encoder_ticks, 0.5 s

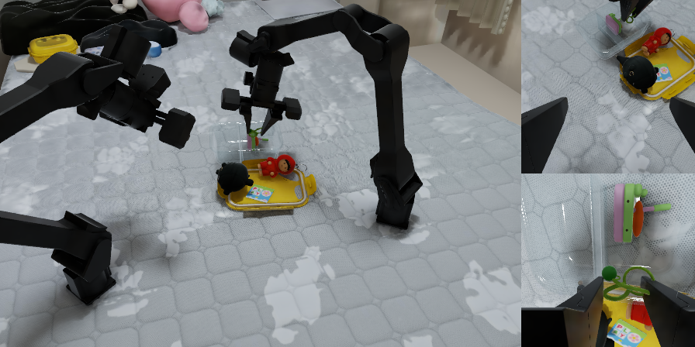R joints -20 105 80 -57 -9 45, 299 -89 90, 4 21 -98, -20 -96 -21, 28. L joints 6 48 53 -52 -1 0, 164 126 216, 45 -50 -74, -75 -67 -1, 86. Camera -574 164 680, 75 -23 -62, -29 -96 0
1818,3245,2962,1404,1945,2556,28,2112,2599,2651,1455,2036,2046,86

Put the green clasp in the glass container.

1817,3267,2891,1498,1945,2555,23,2112,2599,2651,1455,2036,2046,86
